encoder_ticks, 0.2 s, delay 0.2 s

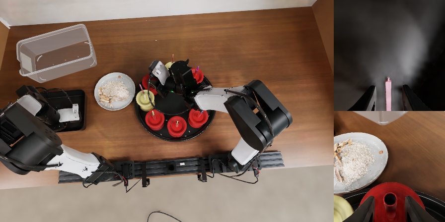R joints 34 104 44 31 -20 -10, 349 56 108, 49 75 -45, 83 -55 -2, 31. L joints 39 102 54 -39 -8 116, 212 456 17, -4 13 -99, -97 -25 1, 24. Camera -8 11 812, 29 -1 -96, -7 -100 -1
2437,3228,2545,2398,1820,1931,31,2494,3209,2666,1600,1962,3370,24

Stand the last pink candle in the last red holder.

2437,3232,2549,2398,1821,1933,30,2494,3209,2666,1600,1962,3368,21
